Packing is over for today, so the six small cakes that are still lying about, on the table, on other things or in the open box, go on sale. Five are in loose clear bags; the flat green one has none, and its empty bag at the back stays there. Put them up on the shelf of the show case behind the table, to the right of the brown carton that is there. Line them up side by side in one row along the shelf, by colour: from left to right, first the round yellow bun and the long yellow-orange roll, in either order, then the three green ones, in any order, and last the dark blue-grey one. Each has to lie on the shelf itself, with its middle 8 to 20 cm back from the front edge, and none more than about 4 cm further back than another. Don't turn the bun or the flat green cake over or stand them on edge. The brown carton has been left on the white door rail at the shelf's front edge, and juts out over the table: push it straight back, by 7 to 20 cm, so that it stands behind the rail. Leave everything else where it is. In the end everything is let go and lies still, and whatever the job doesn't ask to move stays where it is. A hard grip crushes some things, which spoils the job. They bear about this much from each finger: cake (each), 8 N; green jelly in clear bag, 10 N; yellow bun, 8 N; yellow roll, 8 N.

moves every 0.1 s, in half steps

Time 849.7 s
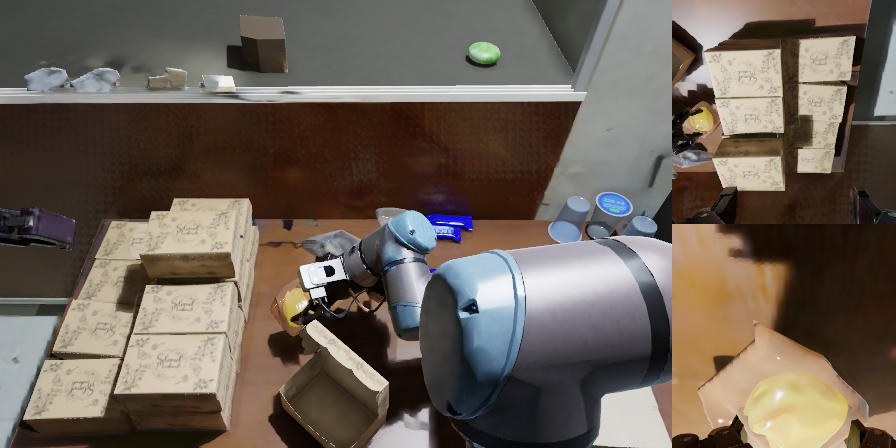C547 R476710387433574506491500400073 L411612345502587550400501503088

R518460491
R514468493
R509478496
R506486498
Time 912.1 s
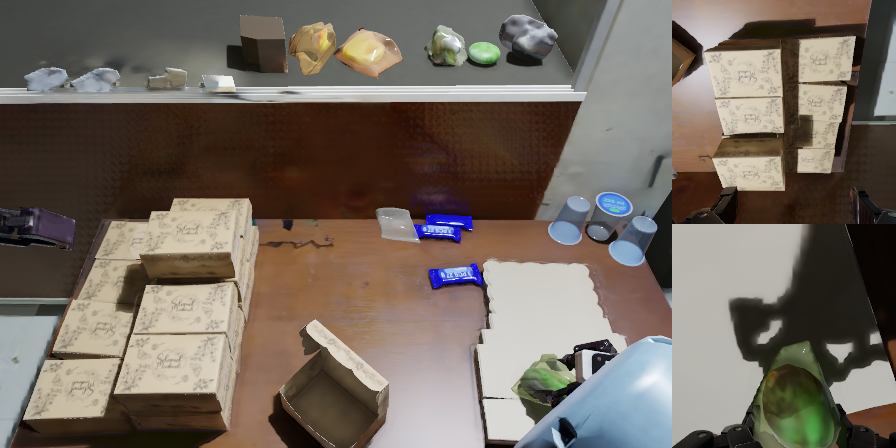C547 R582701344446577535445500417059 L411612345502587550400501503088

R492514503
R494510502
R496506501500498500485
R496504501500498500485
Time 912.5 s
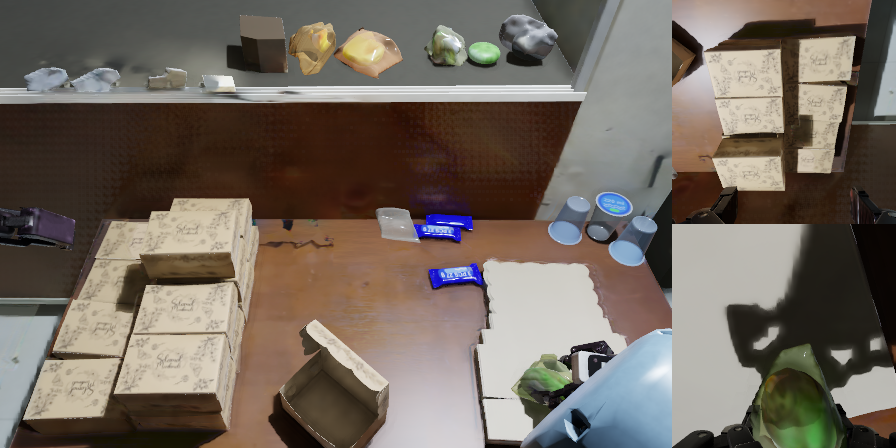C547 R581702345446577535445500417059 L411612345502587550400501503088

R498504501500498500485
R498502501
hold
hold
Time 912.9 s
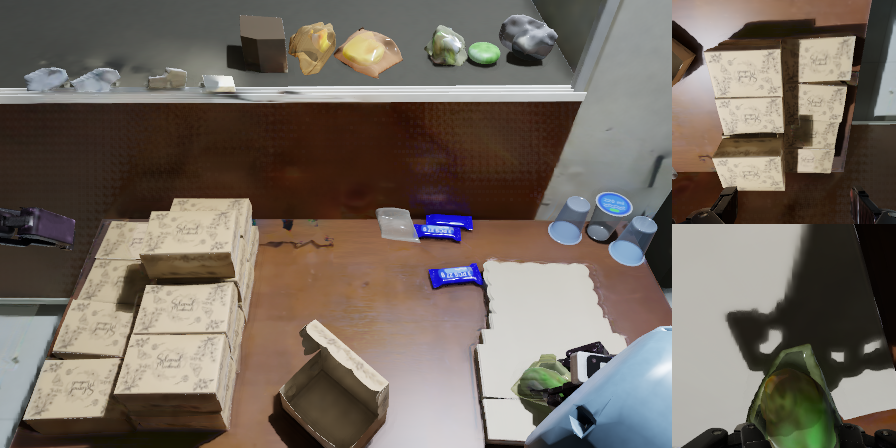C547 R581703345446577535446500416045 L411612345502587550400501503088

R505488497
R508478494
R513468491
R518460491
R518460491
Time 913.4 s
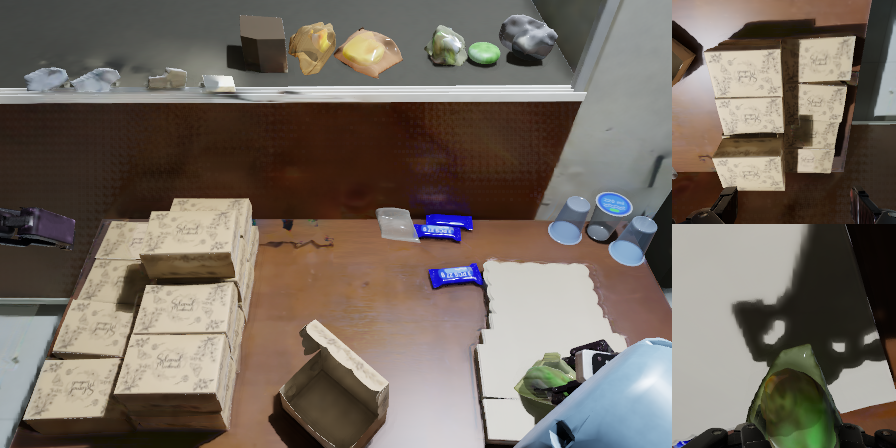C547 R582699344446577535446500416045 L411612345502587550400501503088

R514470493
R509480496
R505488497
R503494498
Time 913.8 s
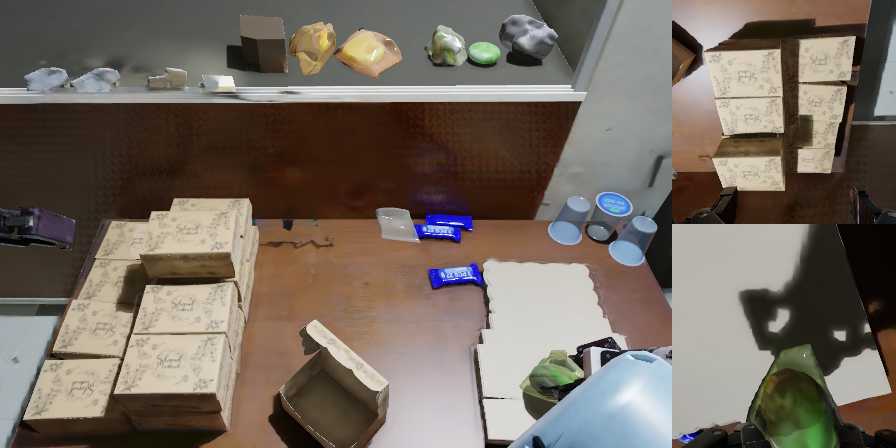C547 R583697343446577535446500416045 L411612345502587550400501503088

R503496498
R503498498
hold
hold
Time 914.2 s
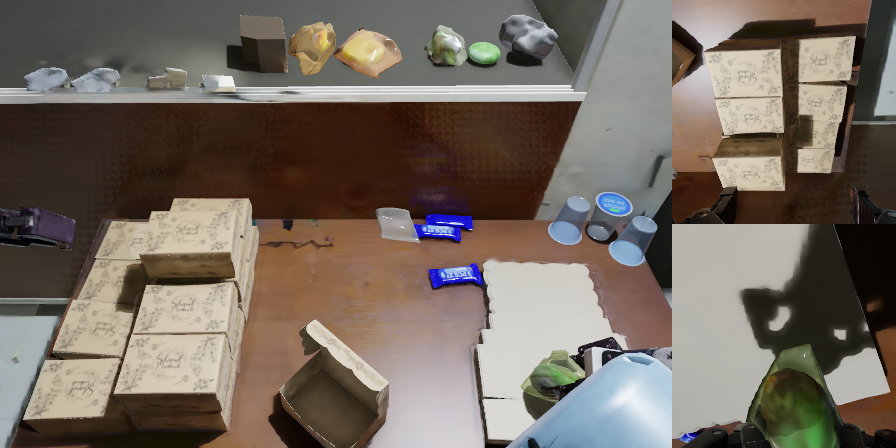C547 R583696343446577535446500416045 L411612345502587550400501503088

R503496505
R511486517499502498500
R522470536496504498500
R532452563494506494500
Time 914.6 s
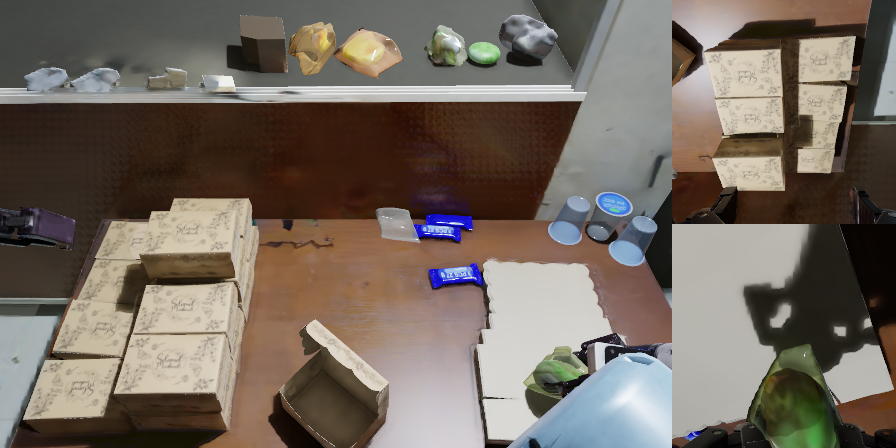C547 R585695345447577535445500417045 L411612345502587550400501503088

R541430590491508494500
R546408619489510491500
R546386648488512489500
R537366675489516488500
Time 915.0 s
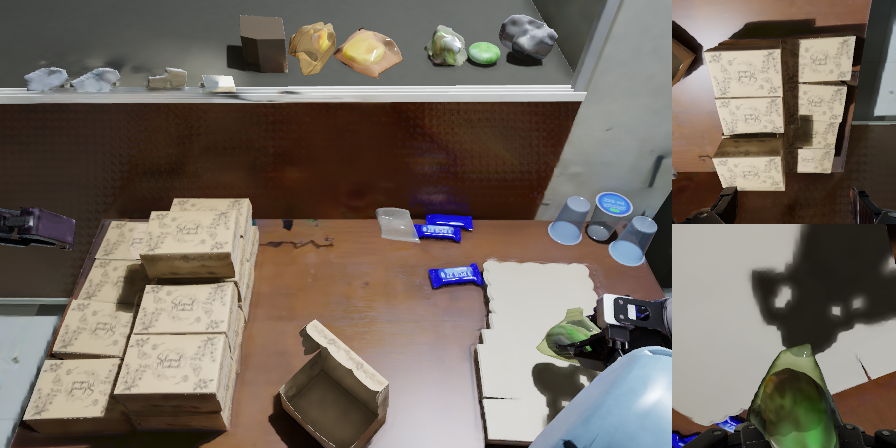C547 R591684358451581534441498419045 L411612345502587550400501503088

R522346699492518488500
R508378660494516492500
R491366674497516492500
R468352687500518493500
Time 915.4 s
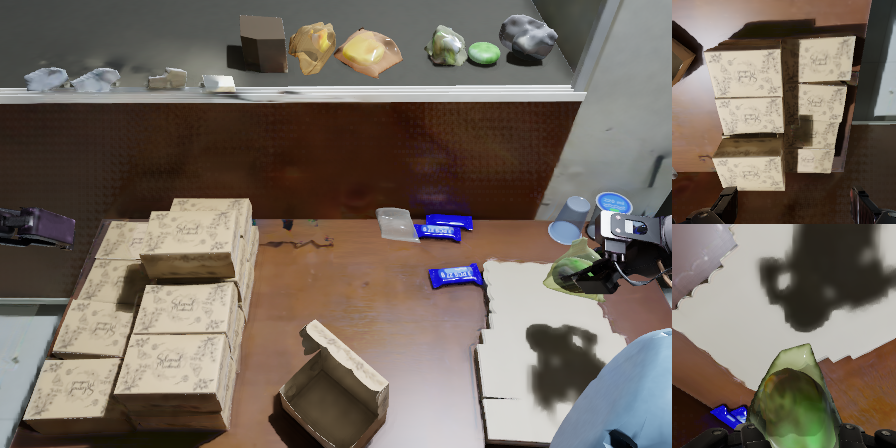C547 R593667379457584534436499423045 L411612345502587550400501503088

R443330711501522494500
R447362670502518496500
R423350676503518498500
R400342678506520501500
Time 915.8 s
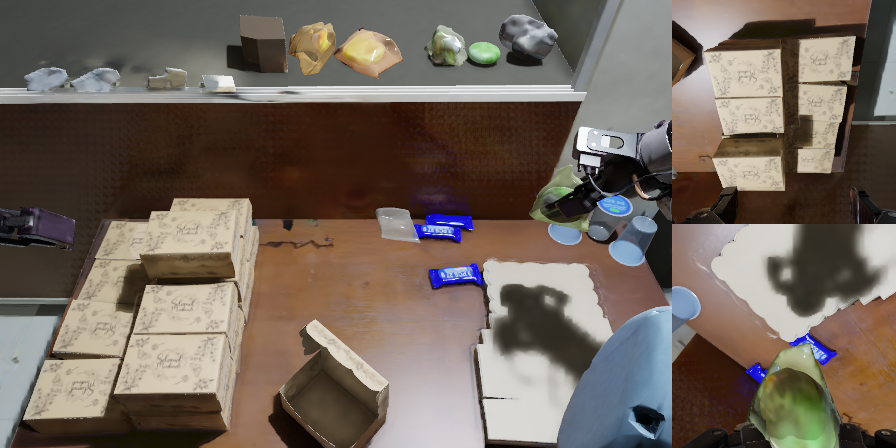C547 R587649401462584538430501429045 L411612345502587550400501503088

R415374639506516501500
R392362644507516503500
R372354640509518506500
R350344643510518508500
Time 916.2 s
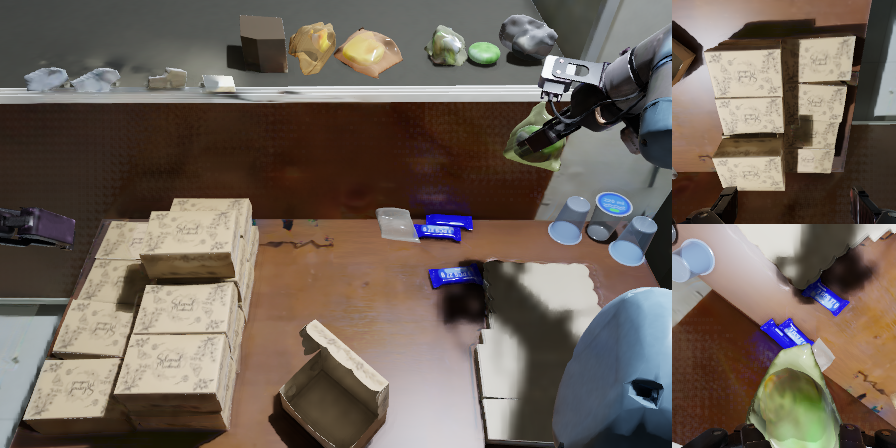C547 R575631419464583543425502434045 L411612345502587550400501503088

R377376611508514509500
R370380601508514509500
R370388587509512511500
R372392578509512511500
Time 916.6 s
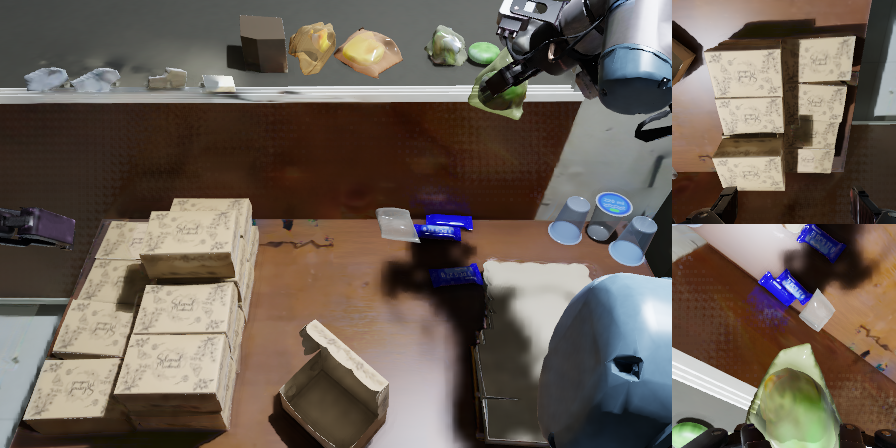C547 R560616432464580549420502439045 L411612345502587550400501503088

R382406564507510510500
R407428548506508508500
R436454531503504505500
R461476517
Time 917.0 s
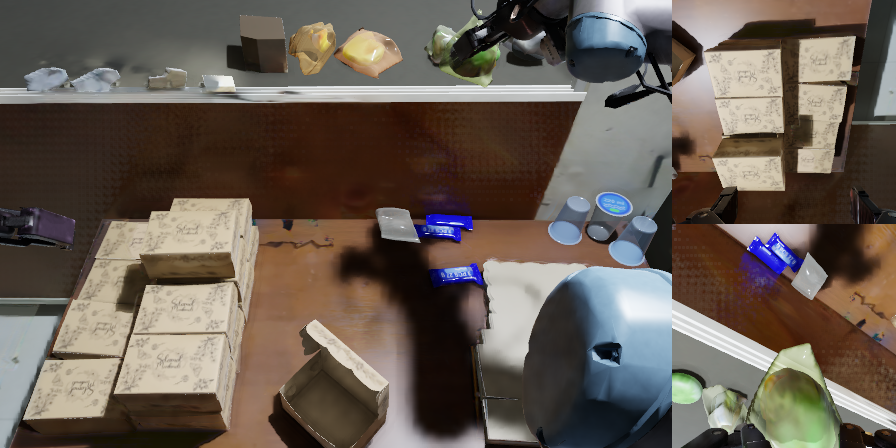C547 R548606439464577552418501442045 L411612345502587550400501503088

R478490510
R487498506
R492502503
R494504502
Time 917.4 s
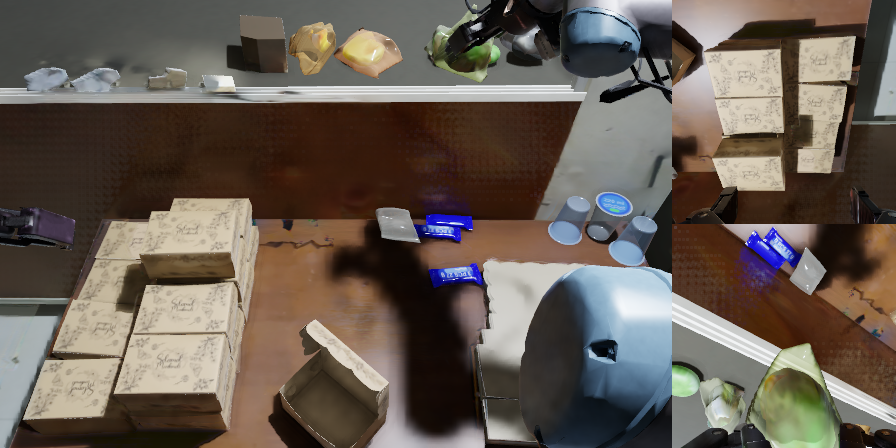C547 R547605439463577553418500442045 L411612345502587550400501503088

R494504502
R496502501
hold
hold
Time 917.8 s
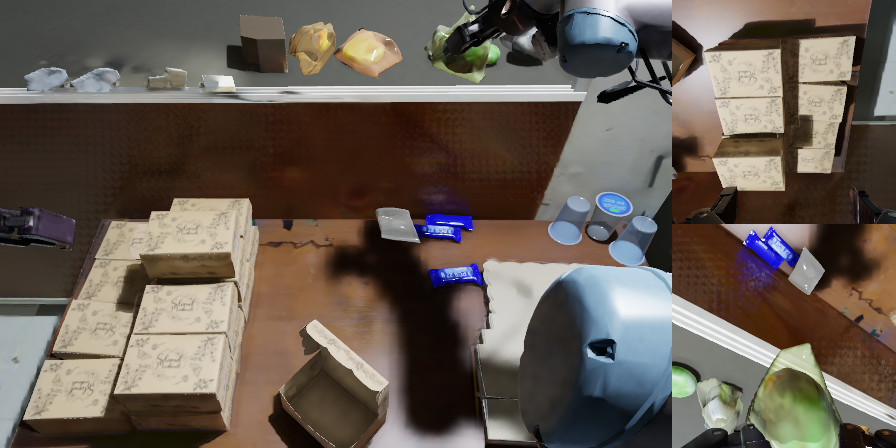C547 R546605439463577552418500442045 L411612345502587550400501503088

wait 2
R503502508500504500500
R500506529497510499500
R497514557493520497500
R490522593491532497500
R482530625489546495500
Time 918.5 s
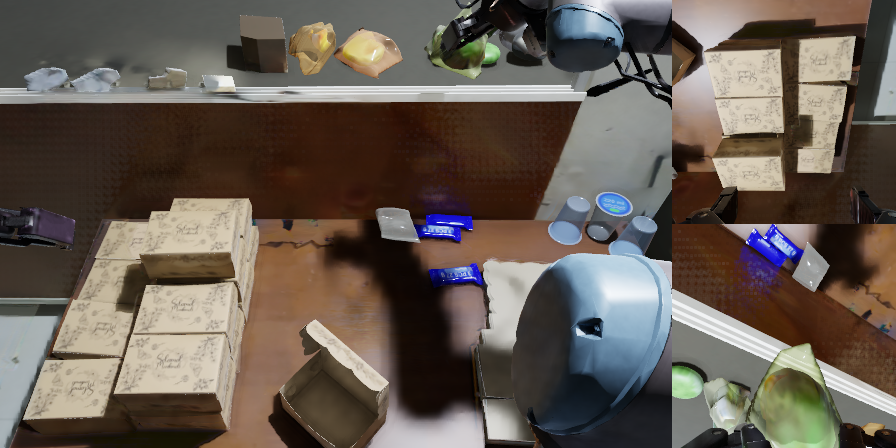C547 R546606446468578553414500449045 L411612345502587550400501503088

R473540648491558494500
R462548663494566494500
R451552668499572496500
R442556661503574498500
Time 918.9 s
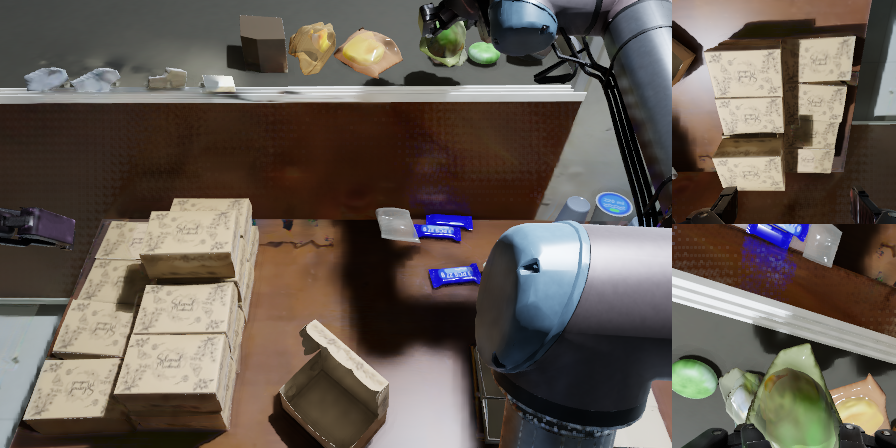C547 R543611462482581556405500469045 L411612345502587550400501503088

R436556646508572502500
R433552624511564502500
R440546598512554504500
R452534568511540502500
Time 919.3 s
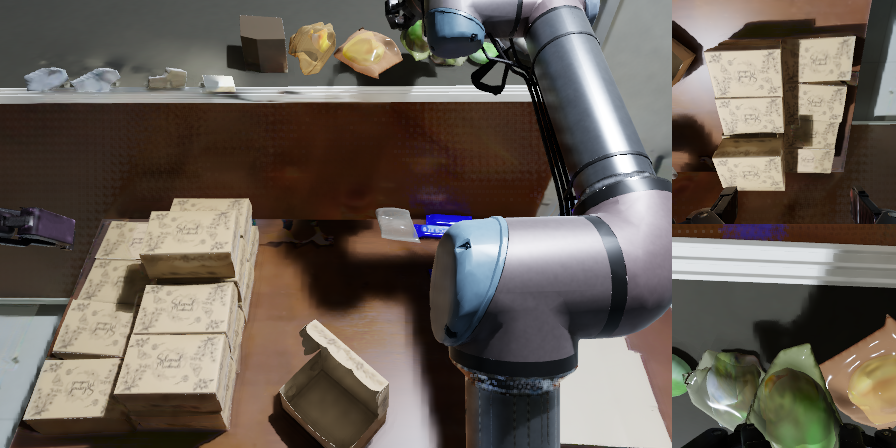C547 R534618481500578562400501500045 L411612345502587550400501503088

R468524543508526502500
R482514524506516501500
R491508511503508501500
R496504505
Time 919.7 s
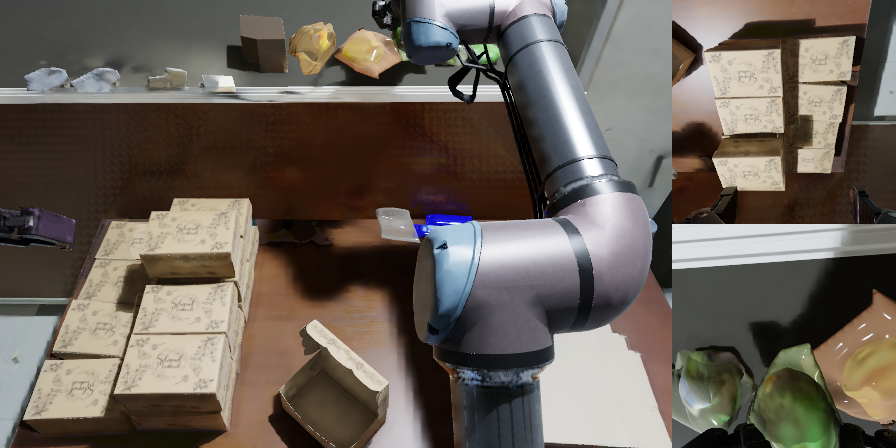C547 R531620484505577564400500508045 L411612345502587550400501503088

R497502502
hold
hold
R500510500
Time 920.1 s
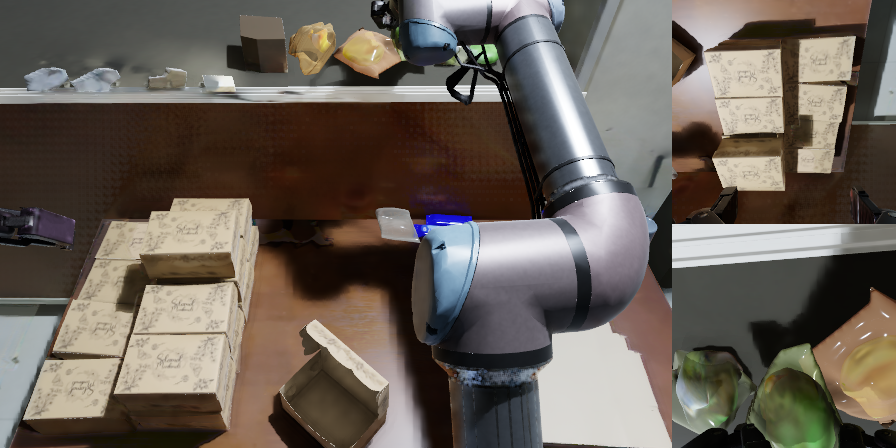C547 R531620485506576564400500509045 L411612345502587550400501503088

R500520500
R502526499
R502524499
R501518497
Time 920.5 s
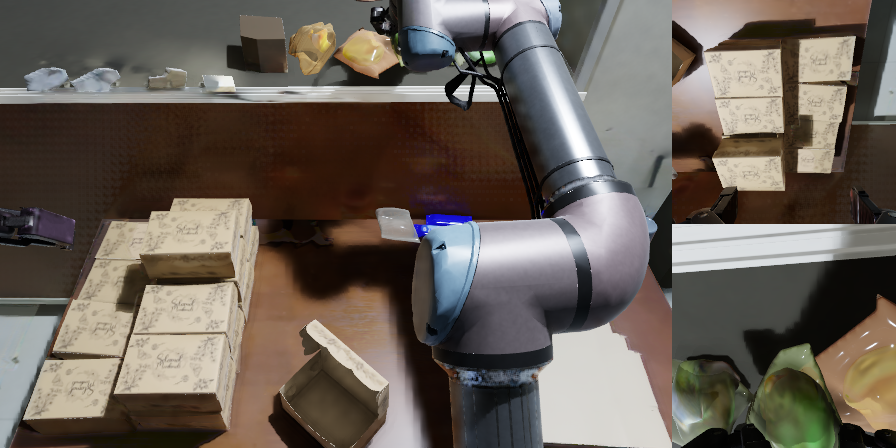C547 R531623485506577564400500509045 L411612345502587550400501503088

R501516497
R502510499
R502506499
R501502497500500500511
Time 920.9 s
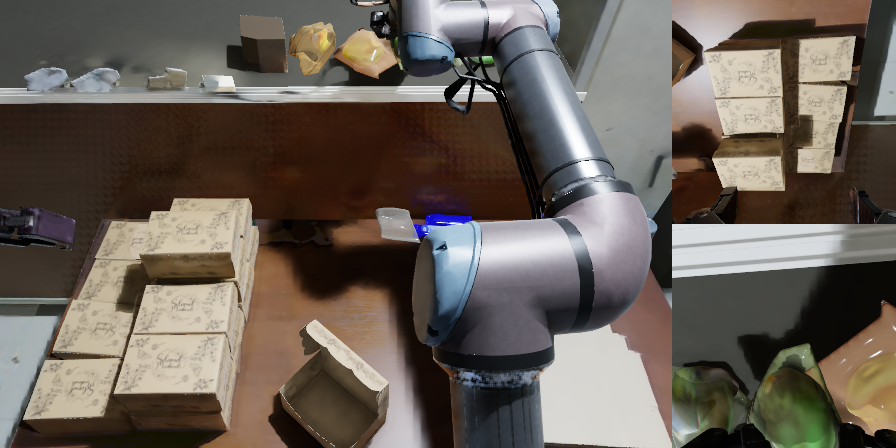C547 R531625485506577564400500509045 L411612345502587550400501503088

R501502497500500500511
R501500497500500500511
R501500497500500500511
R499488488
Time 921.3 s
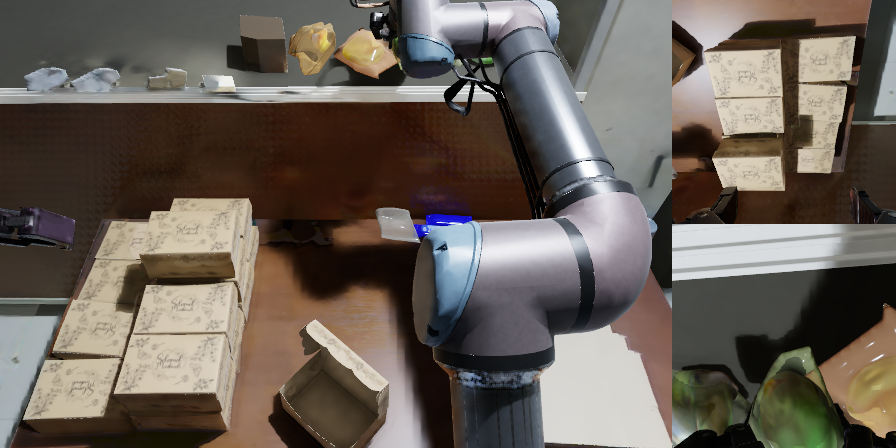C547 R531626485506577564400500509056 L411612345502587550400501503088

R499480481
R498476472
R498472468
R497472466
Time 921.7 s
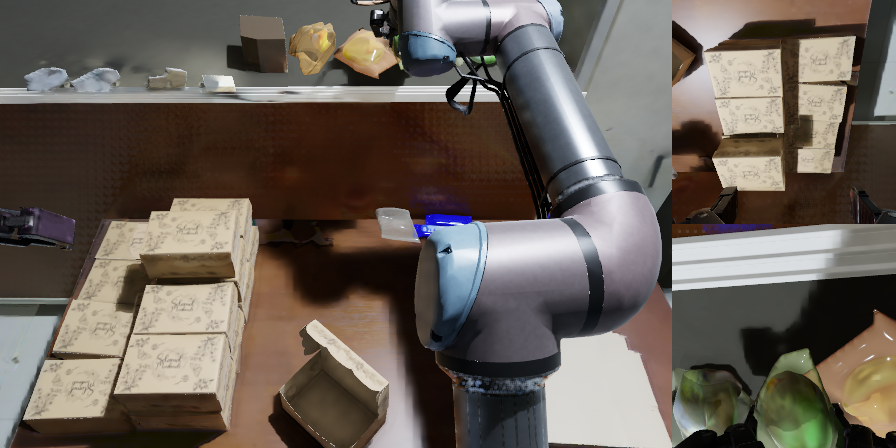C547 R531623482506577564400500509056 L411612345502587550400501503088

R498478475
R498484482
R499492491
R499496496
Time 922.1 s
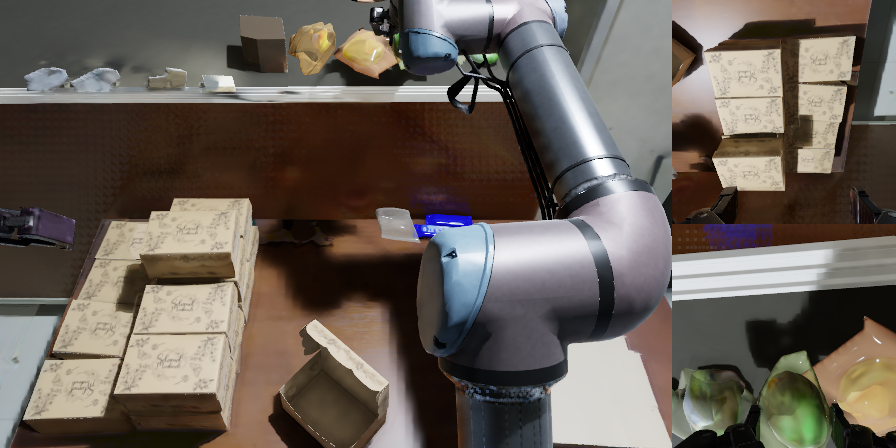C547 R531621479506577564400500509056 L411612345502587550400501503088

hold
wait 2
R504480485
R515434447503496501500
R529378392507492500500
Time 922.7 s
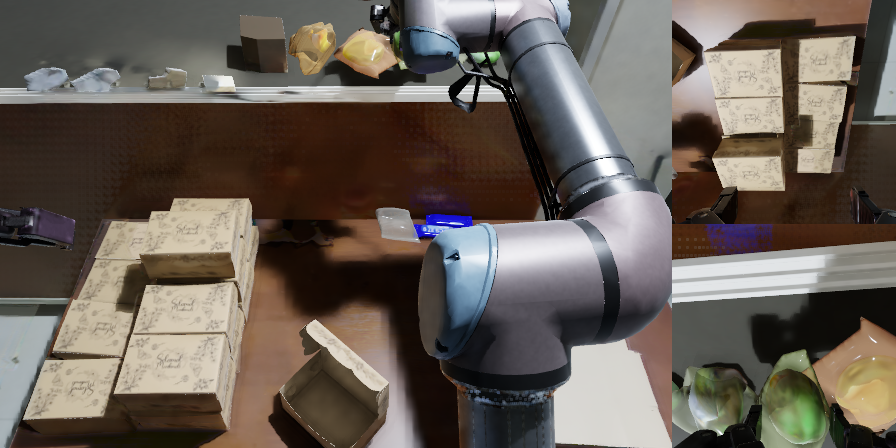C547 R531618477506576564400500509056 L411612345502587550400501503088

R541330331510488501500
R538354352510490501500
R539350320512488499500
R535368315512488499500
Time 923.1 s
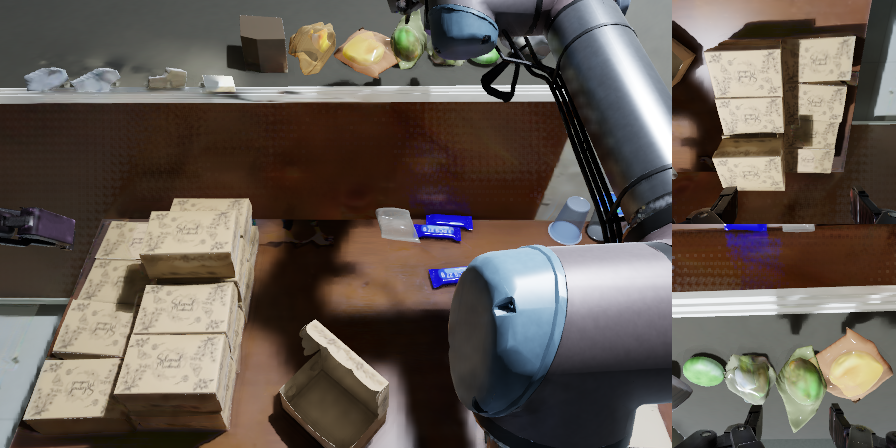C547 R535599458502573568400500504056 L411612345502587550400501503088

R530392333511490498500
R522426377507494500500
R514458423504496499500
R508480458
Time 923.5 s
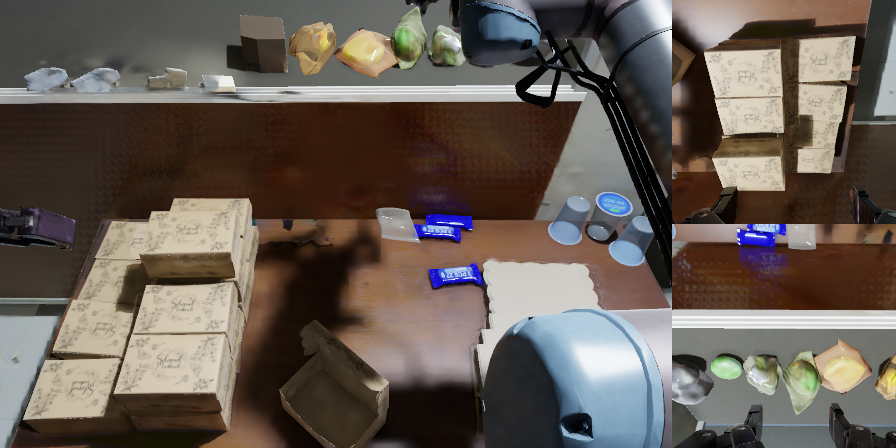C547 R538588442500571570400500501056 L411612345502587550400501503088

R504490481
R504496492
R503498498
hold
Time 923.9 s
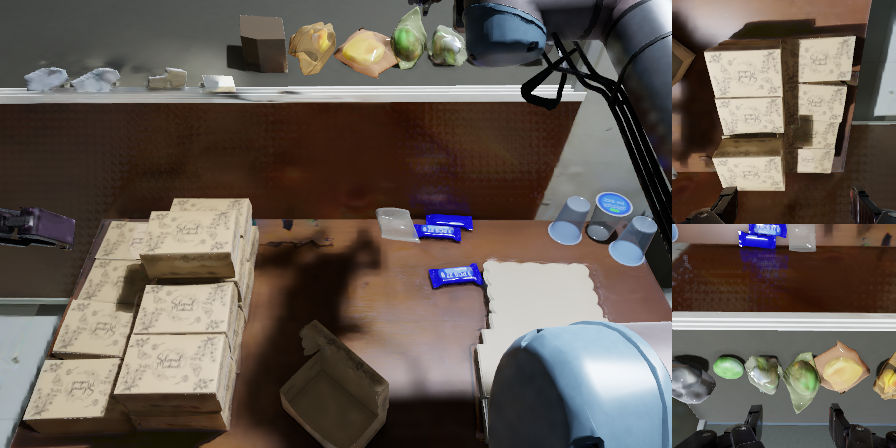C547 R538587440500571571400500500056 L411612345502587550400501503088

hold
hold
hold
hold
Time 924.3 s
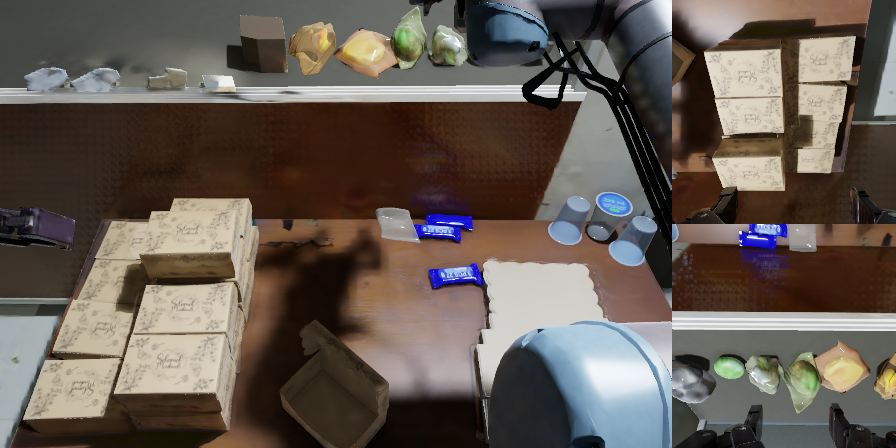C547 R539587440500571571400500500056 L411612345502587550400501503088

hold
hold
hold
hold
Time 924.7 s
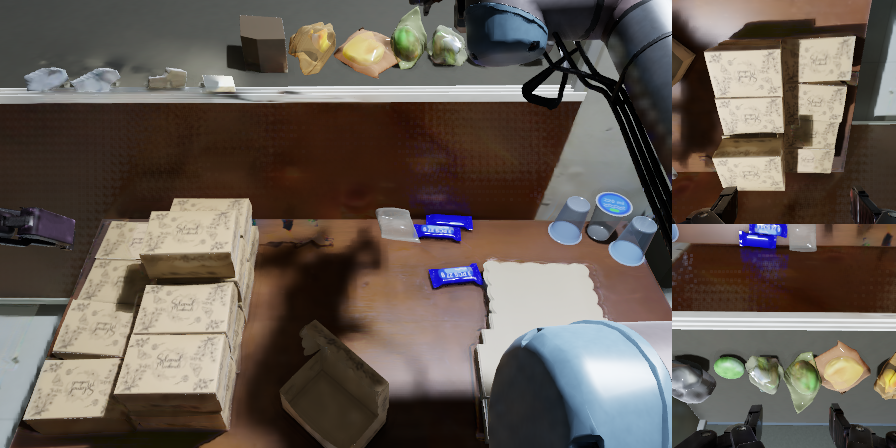C547 R539587440500571571400500500056 L411612345502587550400501503088

hold
hold
hold
hold
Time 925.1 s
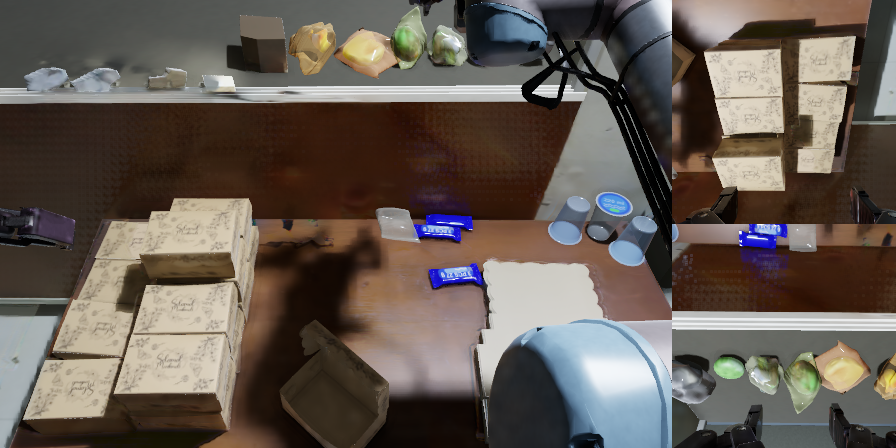C547 R539587440500571571400500500056 L411612345502587550400501503088

done
